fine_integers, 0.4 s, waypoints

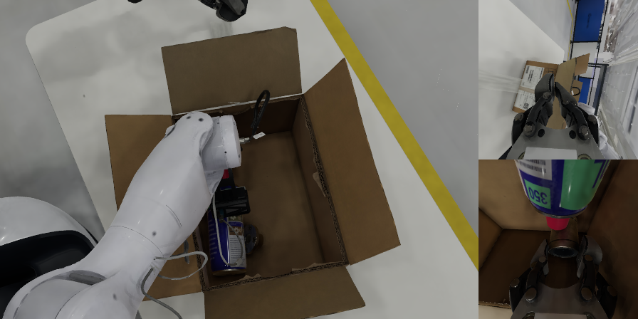R 444 -1 65, 16 25 -96, -95 31 -8, 53. L 583 157 224, 53 -78 -34, 13 -33 94, 0. Camera 336 -331 1052, 14 28 -95, 89 -45 0
44421,-127,6537,-16900,23053,1549,5344,58279,15669,22391,18796,4994,4547,0

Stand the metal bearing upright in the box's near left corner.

44584,-190,7799,-16939,23119,1632,6844,58288,15643,22413,18798,4993,4532,0
